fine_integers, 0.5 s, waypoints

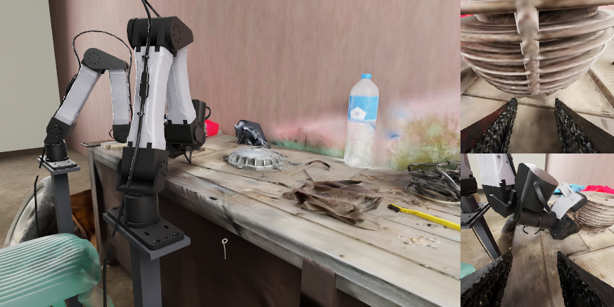R 255 19 91, 9 97 -24, 100 -9 2, 58. L 402 188 15, 92 17 -34, 16 -99 -6, 49. Camera -254 -850 292, 65 72 -23, 75 -67 1
25530,1935,9103,-14535,-13479,-11576,5826,40222,18812,1494,-24612,-1447,-17153,4929

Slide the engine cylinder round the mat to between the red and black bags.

25530,1936,9110,-14447,-13476,-11668,5700,39697,19207,5697,-24341,-1250,-19491,4926
